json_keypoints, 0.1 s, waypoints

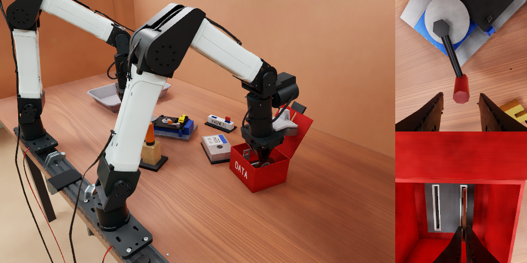R 392 -355 72, 18 -7 -98, -32 -95 1, 5. L 276 106 92, 1 -1 -100, -35 -94 0, 35. Camera -183 -695 521, 60 62 -50, 72 -70 0
{"right": {"points": [370.3, -346.3, 189.4, 396.2, -343.2, 71.6, 388.2, -366.9, 71.8]}, "left": {"points": [275.1, 106.4, 211.9, 267.0, 80.1, 92.0, 286.0, 131.4, 91.9]}}

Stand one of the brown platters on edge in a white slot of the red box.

{"right": {"points": [369.2, -346.2, 191.1, 397.0, -340.8, 73.6, 387.5, -369.3, 73.8]}, "left": {"points": [274.6, 113.5, 191.9, 264.8, 88.7, 71.9, 287.9, 137.1, 72.0]}}
